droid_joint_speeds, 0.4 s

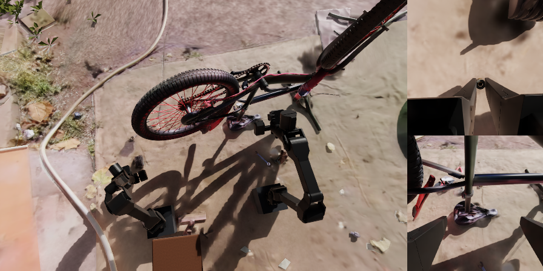R joints 0 70 73 -44 0 -1, 353 -312 387, 76 0 -65, 0 -100 1, 86. L joints 30 111 42 -11 3 19, 261 454 26, 17 4 -98, 19 -98 -1, 8. Camera 20 64 1237, 34 -6 -94, -19 -98 0

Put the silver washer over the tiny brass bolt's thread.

[0.00, 0.00, 0.00, 0.00, 0.00, 0.00, 0.00, 0.00, 0.06, 0.00, 0.07, 0.00, 0.00, 0.95]
